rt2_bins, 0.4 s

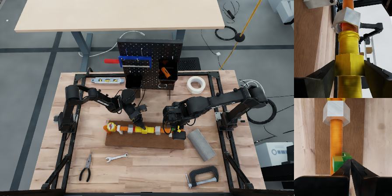R -34 -147 151, 2 25 -97, 100 -6 1, 0. L -42 10 114, -79 -61 -13, -17 1 99, 37. Camera -314 -31 1029, 45 2 -89, 0 -100 -3

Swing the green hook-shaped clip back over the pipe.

0 123 128 130 128 128 128 255 129 128 128 128 128 128 194
